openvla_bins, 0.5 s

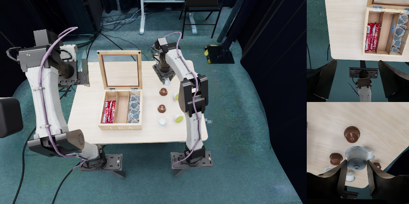R 74 -124 915, -3 28 96, 88 -45 15, 41. L -322 -76 677, -3 3 100, 100 -5 3, 87. Camera 866, 0 -50 -87

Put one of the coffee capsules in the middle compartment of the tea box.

83 147 104 133 108 82 100 128 128 128 128 128 128 255
